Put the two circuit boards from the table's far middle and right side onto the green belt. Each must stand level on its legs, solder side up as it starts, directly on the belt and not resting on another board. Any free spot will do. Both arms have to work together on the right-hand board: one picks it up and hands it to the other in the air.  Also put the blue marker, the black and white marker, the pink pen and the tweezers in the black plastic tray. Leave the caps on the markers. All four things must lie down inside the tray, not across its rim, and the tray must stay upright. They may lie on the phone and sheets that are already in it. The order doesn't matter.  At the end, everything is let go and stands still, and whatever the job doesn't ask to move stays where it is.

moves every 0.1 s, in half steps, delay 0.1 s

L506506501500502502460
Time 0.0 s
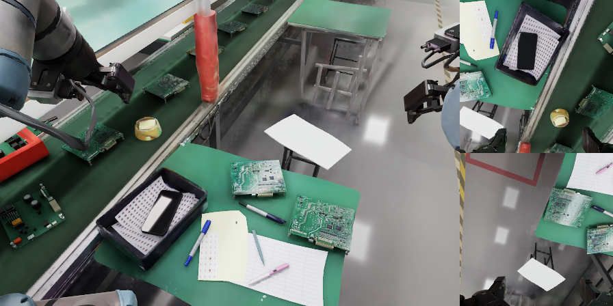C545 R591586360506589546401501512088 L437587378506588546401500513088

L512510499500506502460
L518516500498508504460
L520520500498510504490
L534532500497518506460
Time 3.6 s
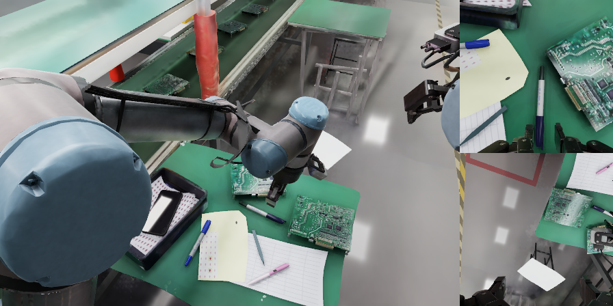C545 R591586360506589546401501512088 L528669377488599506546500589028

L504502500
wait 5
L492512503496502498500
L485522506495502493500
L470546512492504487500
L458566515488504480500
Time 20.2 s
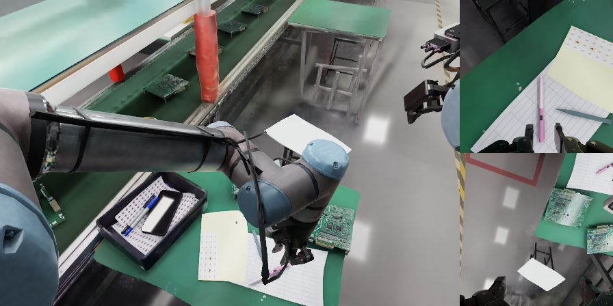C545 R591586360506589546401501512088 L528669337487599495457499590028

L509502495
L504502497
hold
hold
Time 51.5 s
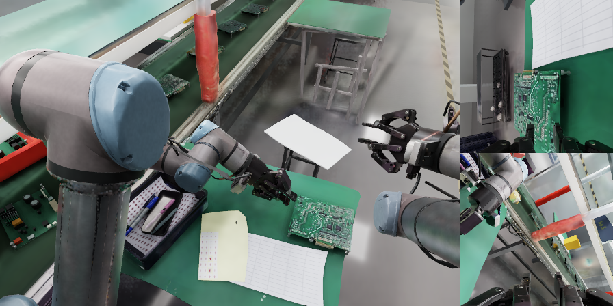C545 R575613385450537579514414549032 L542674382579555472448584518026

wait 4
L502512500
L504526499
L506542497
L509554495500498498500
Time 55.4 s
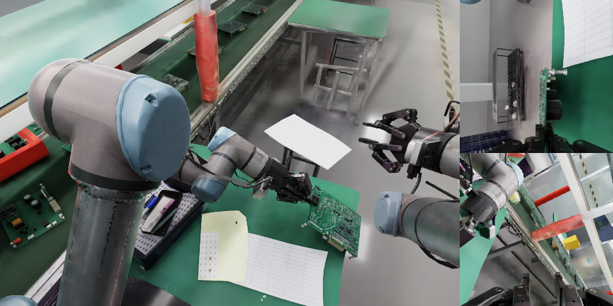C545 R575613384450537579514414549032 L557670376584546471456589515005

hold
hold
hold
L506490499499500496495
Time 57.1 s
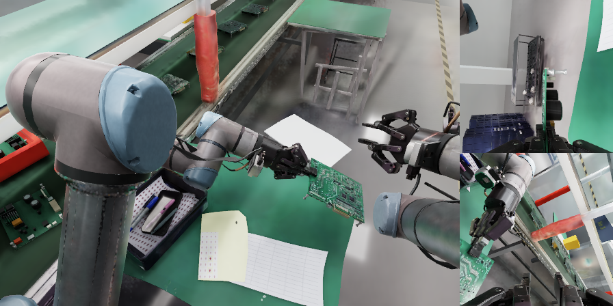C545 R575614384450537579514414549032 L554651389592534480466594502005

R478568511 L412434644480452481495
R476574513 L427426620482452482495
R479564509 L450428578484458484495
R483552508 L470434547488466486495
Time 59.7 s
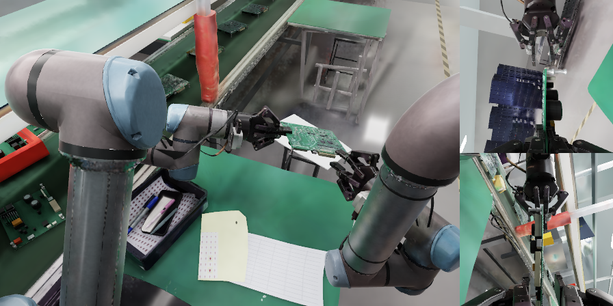C545 R566638389459512590522405522032 L540636411597521509481596481005

R481508536
R483504536
R483502536
R489502527500500500468
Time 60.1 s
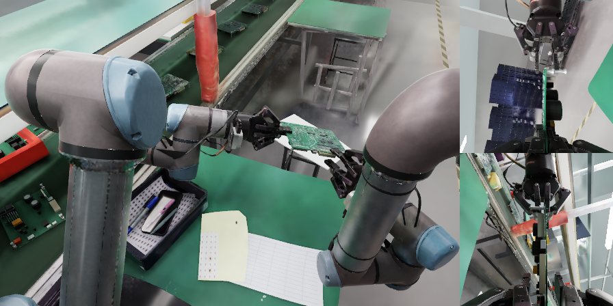C545 R564640393460509591523405519032 L540636411597521509481596481005

R492502517500500500468
R497502510500500500468
R497500506
R500500504500500500481
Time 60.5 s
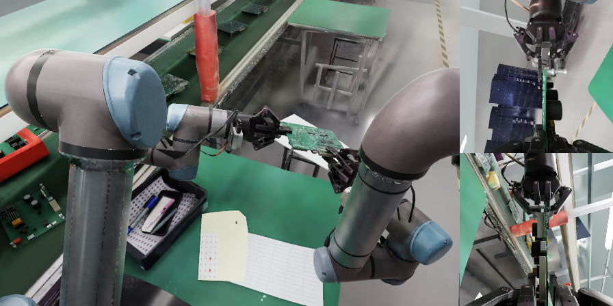C545 R563640395460508591523405519016 L540636411597521509481596481005

R500500502500500500487
R500500502500500500487
R500500502500500500487
hold
L500500498498502500529
L500500498498502500529
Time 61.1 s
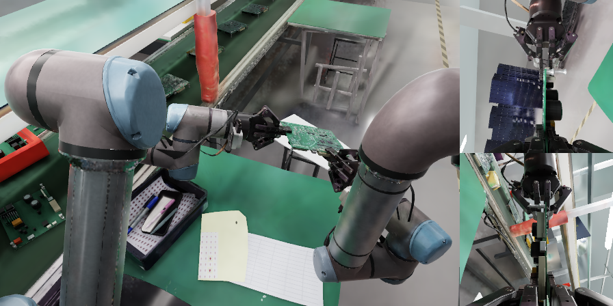C545 R563640396460508591523405519013 L540636412597521509481596481005

L500500498498502500529
L498500498500502500529
L484498500500500500516
L468496498
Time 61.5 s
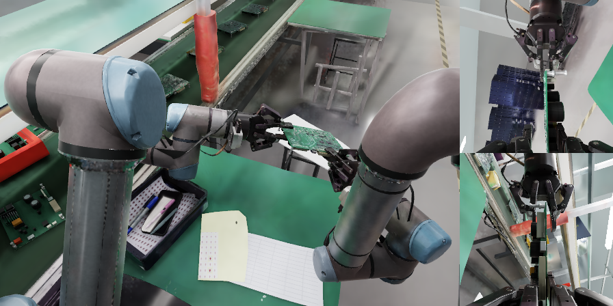C545 R563640396460508591523405519013 L540636411597521508481596481033

L447494491500496504500
L431492485501494506500
L430488465504486521500
L432486447506476531500
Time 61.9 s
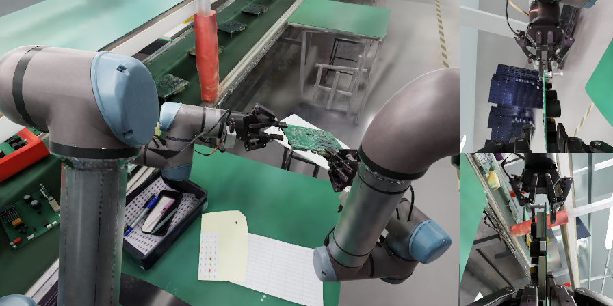C545 R563640396460508591523405519013 L534635410597522509480596481034

L433484425510464548500
L433482407513456558500
R492500499 L424478394516452568500
R484502500498498498490 L417474387517452573500
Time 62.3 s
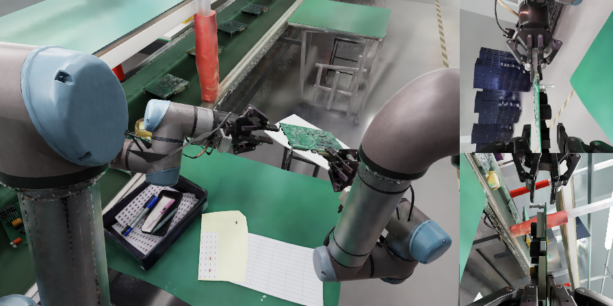C545 R563640396460508591523405519013 L527633403590538522466592481034

R478502501498496498490 L393458388520460579500
R472502501498494498490 L371446389522470581500
R462500501498492498490 L349428403524490582500
R449500502499490496490 L333416415524508580500
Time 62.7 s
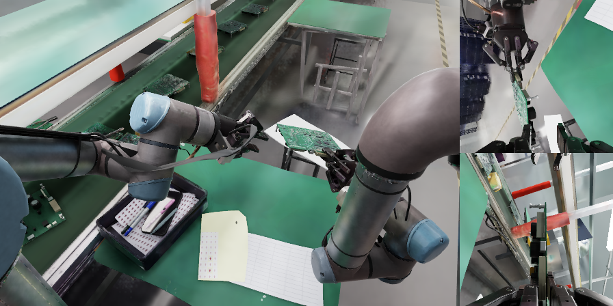C545 R561640396459509591522405520013 L515627390569560540442579480034

R419502504499484494490 L324408428521524577500
R393502505499480492490 L318400439519536575500
R356504506497472490490 L317396447517542573500
R330506509497468490490 L315394451515546572500
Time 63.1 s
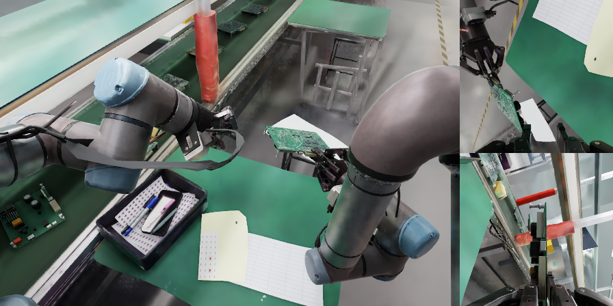C545 R552641396454511588519404522013 L495617382549576543419557492034

R309506511496462487490 L316392453515548570500
R297506509496460487490 L316392453515548570500
R289506508496458485490 L326398456514546566500
R285506508496458485490 L338404460513542562500
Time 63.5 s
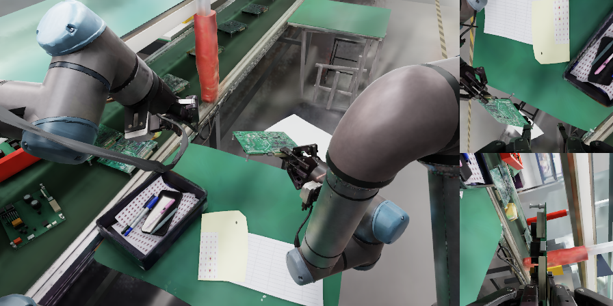C545 R530642397442515580511404526013 L473604376533585541406531513034

R283506508496456485490 L363418467510536552500
R283506508494456485490 L384432474509530543500
R283506508494456485490 L418452480506520531500
R283506508494456483490 L443466487504514521500
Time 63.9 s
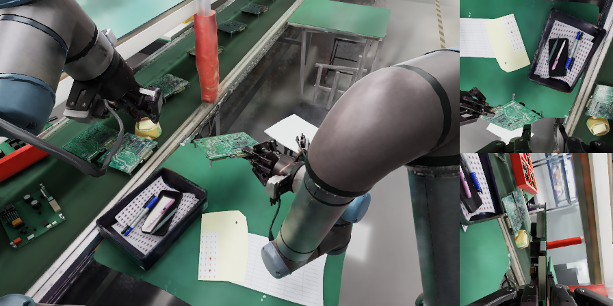C545 R505643399430520568500404529013 L456593372520589541405508529034

R283506508496456483490 L463478491502508514500
R284506506496456483490 L474486495501506510500
R284504506496456485490 L482492498501504506500
R284506506494456485490 L488494501
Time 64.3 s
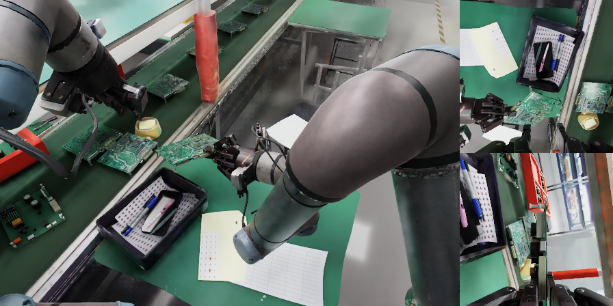C545 R479644400420527554488405530013 L451590371515590541406501534034

R284508506494456485490 L494498501
R284508506494456485490 L496498501
R284508506494456485490
R284510506494456485490
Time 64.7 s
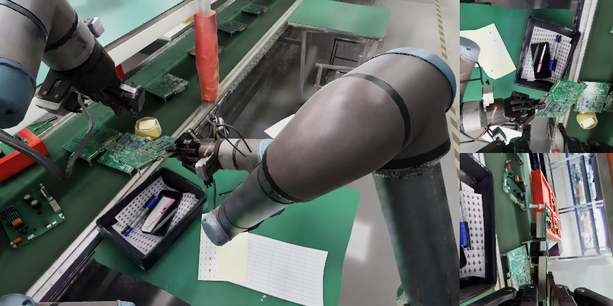C545 R453645401414533538477407529013 L450590371515590541406500535034

R286510506494456485490
R288510506494458485490
R304518506494462485490
R322524504494466485490
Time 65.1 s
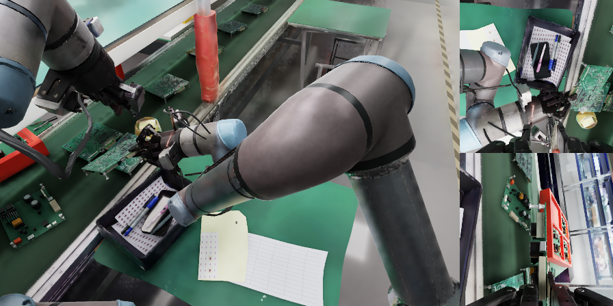C545 R428646402411539521466410526013 L449589371515590541406499534034

R350540504494474485490
R372554504494480483490
R399568506492488483490
R419580506492492483490
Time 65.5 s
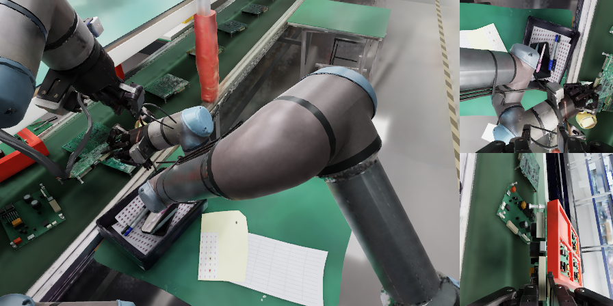C545 R409650403411545509458413524013 L449589371514590541406499534034

R441574505494496485490
R457564505496498487490
R471544503497498492490
R482528502497500494490
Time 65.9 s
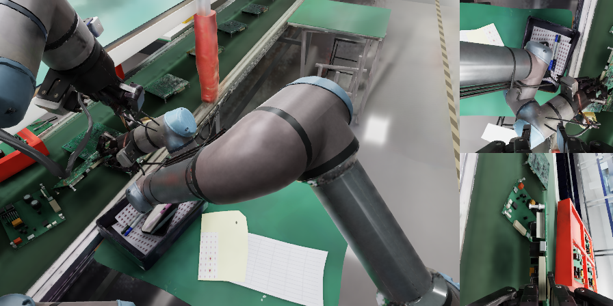C545 R401659404415552506451416525013 L449589371514590541406499534034

R490516501
R494508499
R496504500
hold
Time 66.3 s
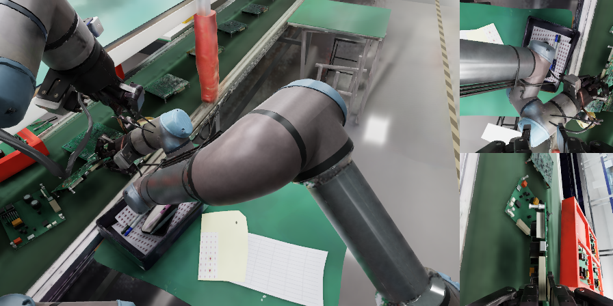C545 R400661404415553505450417526013 L449589371514590541406499534034

hold
hold
hold
hold
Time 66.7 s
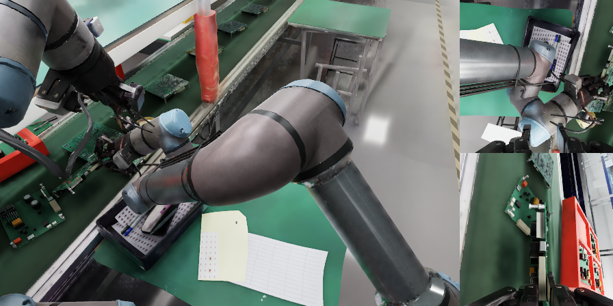C545 R399661404416553505450418526013 L449589371514590541406499534034

hold
R502512500
R504524502502502500490
R504528502
R504528502
R502526500
R500524500
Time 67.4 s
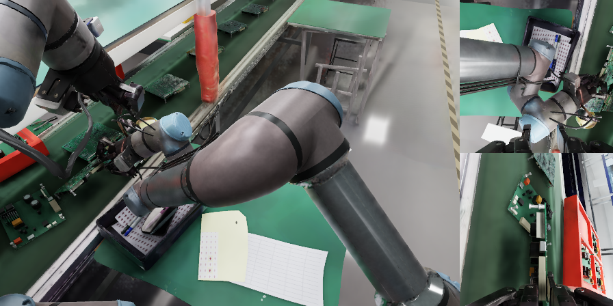C545 R399664404416553506450417526013 L449589371514590541406499534034

R502524498499500496514
R504526497495500489508
R509528495492500481508
R513532494487500474508
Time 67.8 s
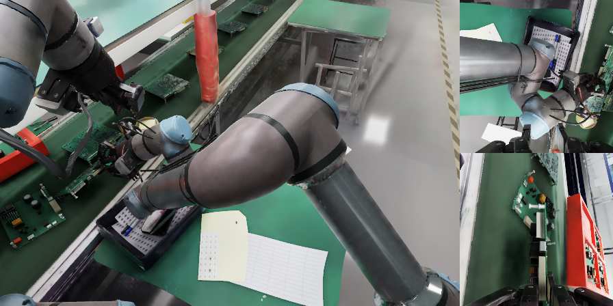C545 R400667404416555506449418527015 L449589371515590541406499534034

R515534494486500470515
R517536492482500466510
R515540494482500464512
R513542494481500461512
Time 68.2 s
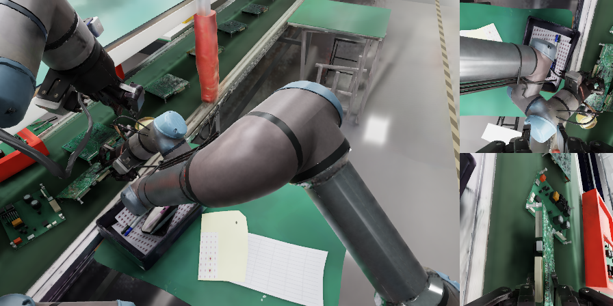C545 R401673403425566502438429532030 L449589371515590541406499534034

R506540497482500464525
R502540500482500466522
R498538500484500470522
R498540502485500474522
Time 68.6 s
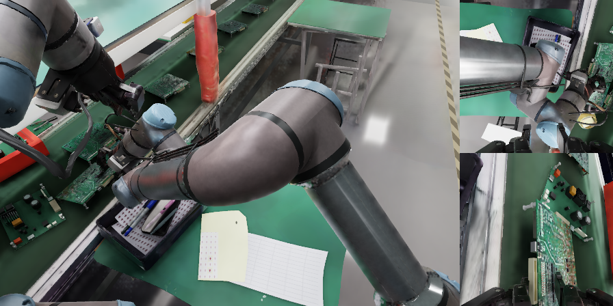C545 R402677403435576497429440537038 L449589371515590541406499534033

R498542502489500478510
R496536501492498483500
R496528501496498487500
R496522501497498492500
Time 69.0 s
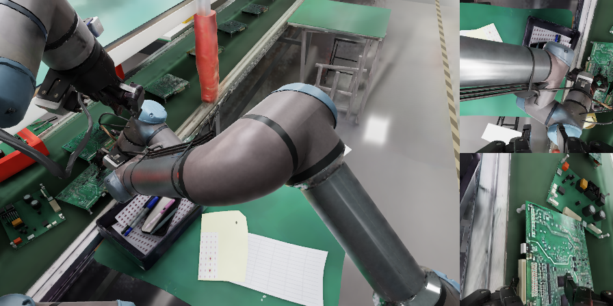C545 R402682403442581493424449540055 L449589371515590541406499534033

R498514502
R498508500
R500506500
hold
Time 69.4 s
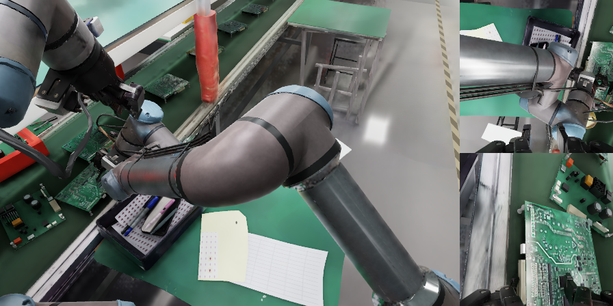C545 R401684403444583492422452540055 L449589371515590541406499534033

hold
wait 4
R502498498
R506496497
R511494495
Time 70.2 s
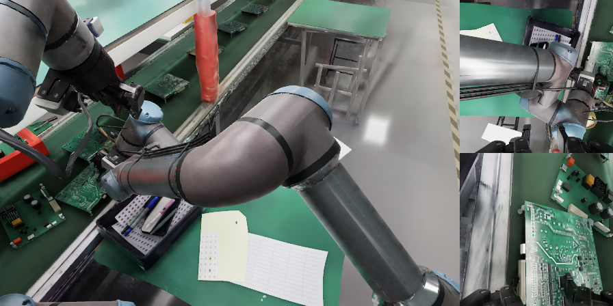C545 R401685403445583491422452540055 L449589371515590541406499534033

R513492494
R515480494
R517472494
R519462494
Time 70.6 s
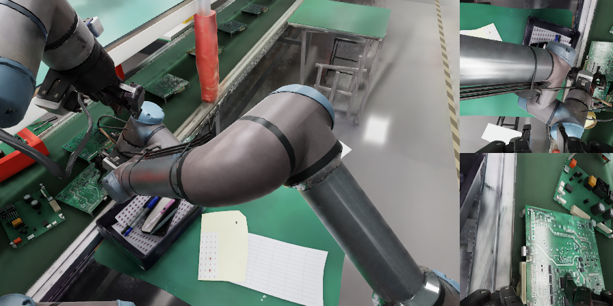C545 R403684402445583491422452540055 L449589371515590541406499534033

R521452495
R529434494
R537416491500502502500
R568404502505502511500
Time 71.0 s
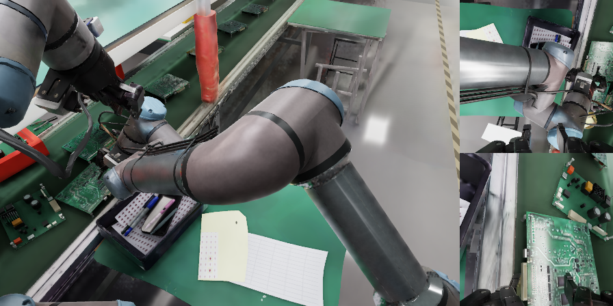C545 R405679401445583491422452540055 L449589371515590541406499534033

R597398512508502519500
R627402530512500530500
R648410540518500536500
R648422544517500538500
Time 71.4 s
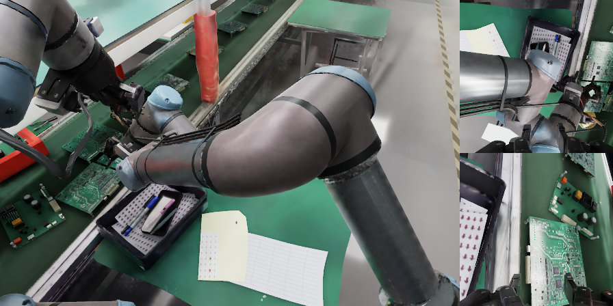C545 R415668402439579494425446539055 L449589371515590541406499534033

R643430546518500536500
R620442539516500532500
R601452533513500526500
R572466523510500519500
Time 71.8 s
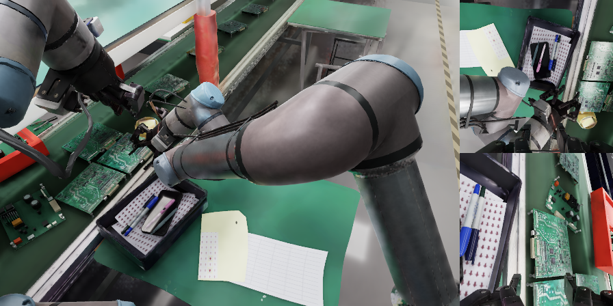C545 R433659408427568499435432534055 L449589371515590541406499534033

R550474516506500513500
R531484510505500509500
R519488506
R510492503
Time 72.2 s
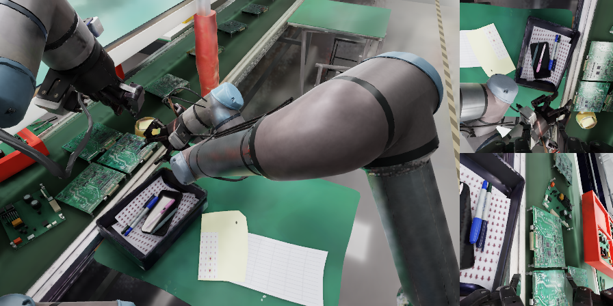C545 R439657410424565501439428532055 L449589371515590541406499534033

R506494503
R504494502
R504494502
R502496502
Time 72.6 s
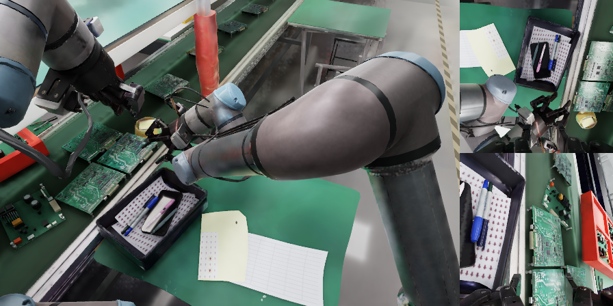C545 R439657410423564501439427532055 L449589371515590541406499534033

R502496500
hold
hold
hold
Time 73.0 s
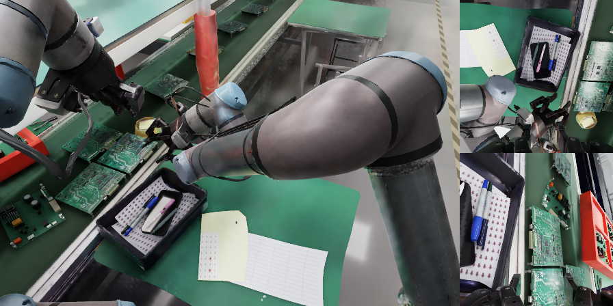C545 R440656410423564501440427531055 L449589371515590541406499534033

hold
hold
hold
hold
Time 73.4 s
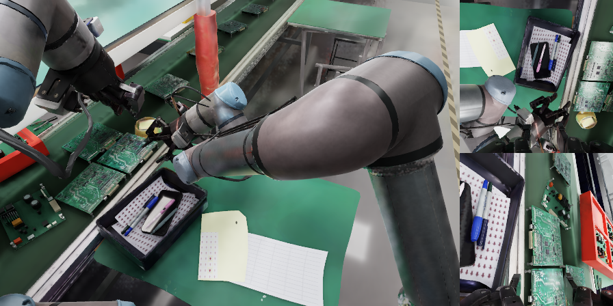C545 R440656410423564501440427531055 L449589371515590541406499534033

hold
hold
hold
hold
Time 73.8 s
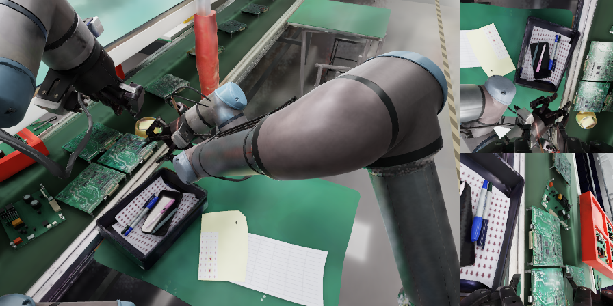C545 R440656410423564501440427531055 L449589371515590541406499534033

hold
hold
hold
hold
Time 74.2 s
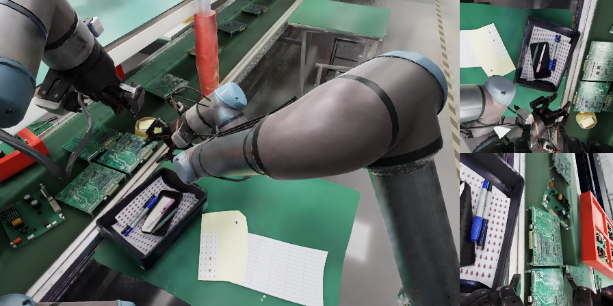C545 R440656410423564502440427532055 L449589371515590541406499534033

done
